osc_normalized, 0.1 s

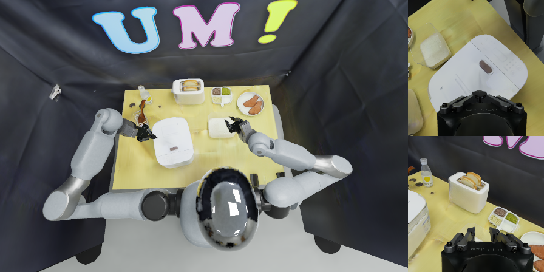R 440 -95 309, 72 34 -60, 50 -86 11, 29. L 342 305 300, 4 -46 -89, -84 47 -28, 0. Camera 12 42 1250, 33 0 -94, -3 -100 -1

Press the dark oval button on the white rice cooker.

[-0.041, 0.084, -0.009, -0.002, 0.036, 0.030, 0.45, -0.008, -0.049, -0.011, 0.050, 0.003, -0.057, 1.00]
